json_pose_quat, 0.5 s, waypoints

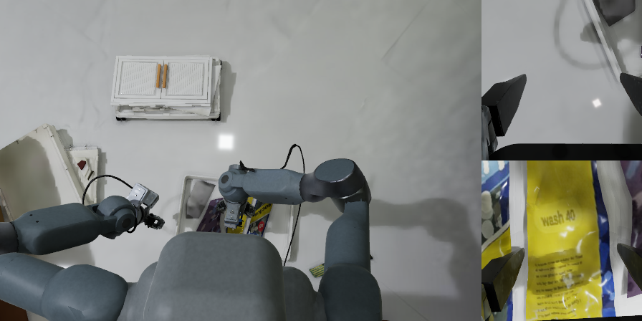R 311 7 18, -10 0 -99, 12 99 -1, 85. L 272 275 152, 18 -9 -98, -47 -88 -1, 83. Camera 36 -27 1518, 30 2 -95, 5 -100 0
{"right": {"position": [0.311, 0.007, 0.018], "rotation": [0.051, -0.058, -0.997, 0.001], "gripper": 0.085}, "left": {"position": [0.272, 0.275, 0.152], "rotation": [0.021, 0.966, -0.239, 0.097], "gripper": 0.083}}

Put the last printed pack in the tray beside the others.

{"right": {"position": [0.308, 0.001, 0.055], "rotation": [0.051, -0.065, -0.997, 0.000], "gripper": 0.086}, "left": {"position": [0.271, 0.275, 0.152], "gripper": 0.084}}
